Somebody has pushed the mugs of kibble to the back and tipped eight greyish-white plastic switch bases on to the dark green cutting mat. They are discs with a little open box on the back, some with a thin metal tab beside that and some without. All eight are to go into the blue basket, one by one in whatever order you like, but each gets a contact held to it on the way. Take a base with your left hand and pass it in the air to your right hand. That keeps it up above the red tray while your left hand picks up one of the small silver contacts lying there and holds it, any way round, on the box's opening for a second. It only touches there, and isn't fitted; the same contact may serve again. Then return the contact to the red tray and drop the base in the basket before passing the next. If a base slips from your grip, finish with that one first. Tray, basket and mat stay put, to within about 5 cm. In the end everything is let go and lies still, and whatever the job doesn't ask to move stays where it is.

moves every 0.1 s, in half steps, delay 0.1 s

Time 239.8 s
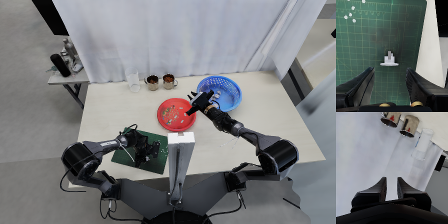C558 R525676387449527582426535443018 L467730322505600498480499402049

L496502500
L496502502
L494504501
L494504501
L494504501
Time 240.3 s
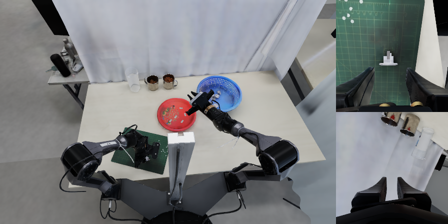C558 R525676387449526582426535443018 L467730322505600499478500402049

L496502500
hold
hold
hold
L500522502500496504500
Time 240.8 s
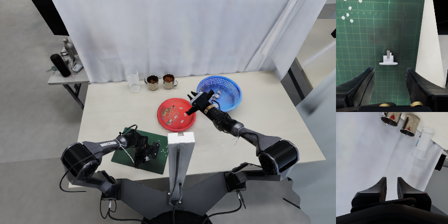C558 R525676387449526582426535443018 L466730322505600499477500403049

L502540504501494506500
L501548506502494504500
L506544504502494502500
L506534503
L506524501
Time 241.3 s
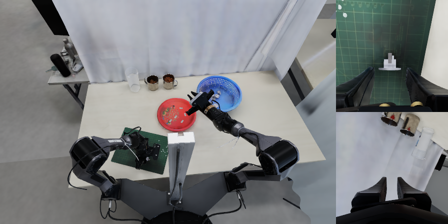C558 R525676387449526582426535443018 L466738323502600499481500402049

L504514500
L504508500
L504504498
L504502498
hold
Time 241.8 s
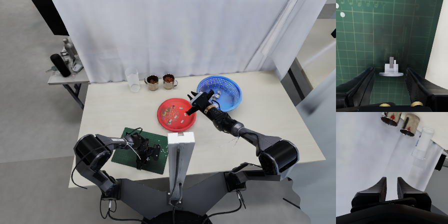C558 R525676387449526582426535443018 L466740324502600500481500402049

hold
hold
L500502500
L500502500500500500460
L500500500500500500460
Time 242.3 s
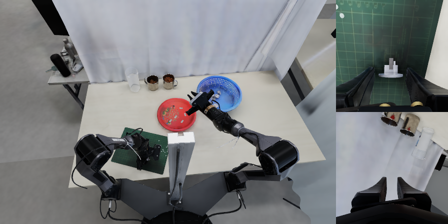C558 R525676387449526582426535443018 L466740323502600500481500402035

L500476500500500500465
L498452500500500500468
L500438500500500500468
L504432502498500498468
L512424505493492491490
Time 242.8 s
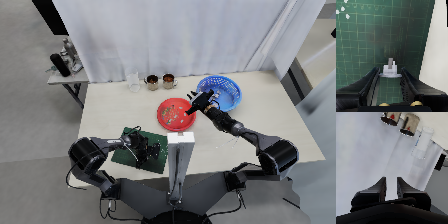C558 R525676387449526582426535443018 L466733323502600499481500402032

L519416508487486485490
L528408506484480479490
L532404505480478474490
L528418502482480478490
L528418502484480477490
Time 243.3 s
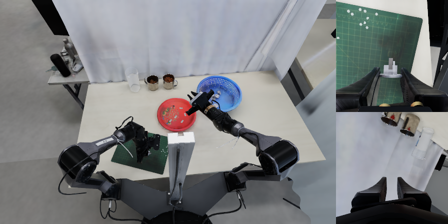C558 R525676387449526582426535443018 L471718325514599491493492401032

L530414505484478475490
L526424504488482477490
L530422505494480471490
L530420505503476466490
L533412509505470462490
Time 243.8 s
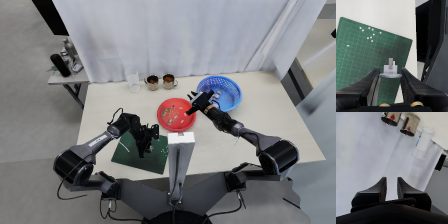C558 R525676387449526582426535443018 L476705326530595488505486401032

L537408511505468460490
L539410511501466460490
L537410509499466460490
L537410509495466459490
L537410511491466459490
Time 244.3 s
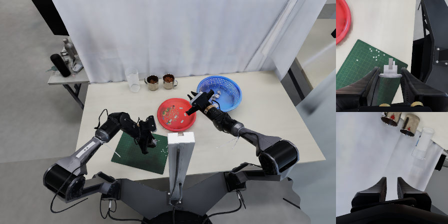C558 R525676387449526582426535443018 L483690328553585499525483405032

L539414513489468461490
L537416511485468461490
R495494484501494506500 L537418511483470460490
R493490467503490510500 L537418511481472460490
R489482441507482517500 L533422509481476462490
